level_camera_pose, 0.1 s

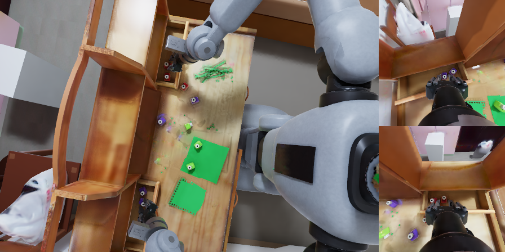R -80 956 290, -41 91 8, 18 0 98, 33. L -186 960 -263, -38 91 18, 42 0 91, 33. Camera 992, 0 100 4, 100 0 0
R480739323459591508518500598033 L454740184462591518542500591033

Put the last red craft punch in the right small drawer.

R483730318462592511530501595052 L454736184462591518542500591038
